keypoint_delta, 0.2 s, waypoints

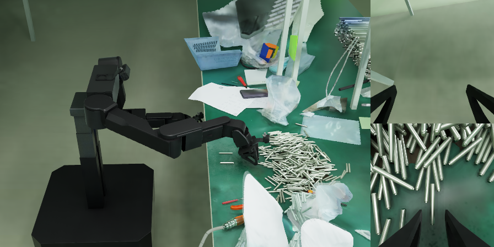R 301 1192 1462, 49 86 -14, -26 0 -97, 31. L 107 1473 2073, 82 56 13, 5 16 -99, 99. Base. Camera 1212, 0 56 83, 100 0 0

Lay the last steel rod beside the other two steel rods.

R501502502501500506499500497 L500500500500499504500501496 B500500500
